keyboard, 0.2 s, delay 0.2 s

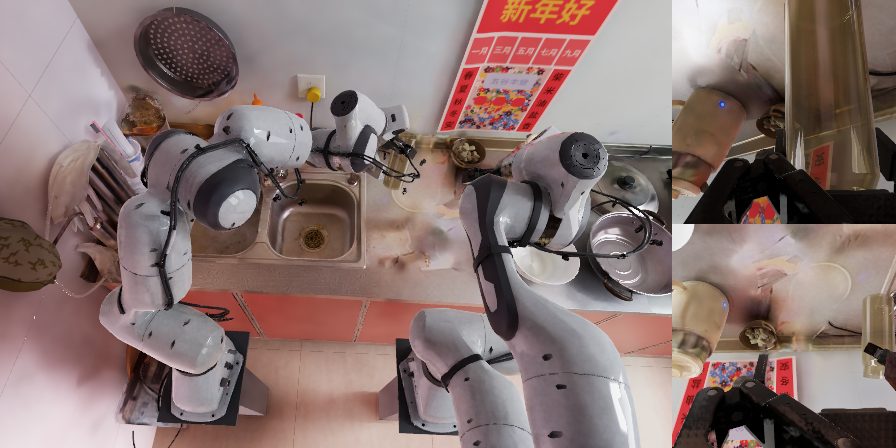R 363 707 510, 3 87 49, -100 1 4, 88. L 217 879 740, 54 79 28, -68 21 70, 65. Camera 1112, 2 87 49, 100 -2 0

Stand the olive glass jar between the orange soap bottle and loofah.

L> a19 r8 s11 k2 x41
